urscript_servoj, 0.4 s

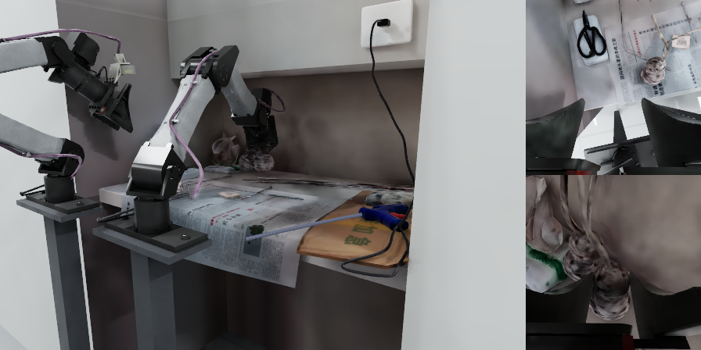R joints 15 135 97 18 -18 -16, 617 26 93, 79 52 -33, 58 -80 15, 53. L joints 15 27 42 -54 22 17, 177 167 188, 79 -17 -59, -21 -98 0, 86. Camera -408 -727 258, 79 58 -20, 59 -81 0
servoj([0.2541, 2.3528, 1.6873, 0.3090, -0.3090, -0.2740]) # right
rq_move(101) # right
servoj([0.2702, 0.4777, 0.7246, -0.9398, 0.3807, 0.3006]) # left
rq_move(4) # left

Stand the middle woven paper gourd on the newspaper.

servoj([0.2952, 2.2019, 1.3530, 0.7652, -0.0512, -0.1489]) # right
rq_move(222) # right
rq_move(0) # left
